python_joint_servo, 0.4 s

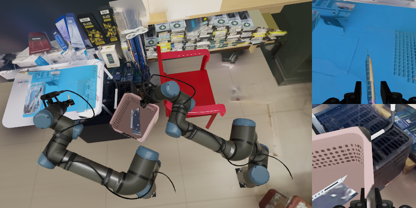R joints -25 -122 -29 -82 89 12, 466 293 577, 30 55 -78, 81 -58 -10, 12. L joints -28 -87 -65 -86 60 40, 488 730 638, 67 16 -72, 23 -97 0, 31. Camera -21 171 1516, 43 4 -90, -10 -99 -9
right.servo_j([-0.432, -2.130, -0.506, -1.426, 1.549, 0.215])
right.gripper.move(0.012)
left.servo_j([-0.489, -1.523, -1.142, -1.497, 1.052, 0.697])
left.gripper.move(0.031)

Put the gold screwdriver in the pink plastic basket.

right.gripper.move(0.000)
left.servo_j([-0.530, -1.545, -1.197, -1.394, 1.069, 0.654])
left.gripper.move(0.026)
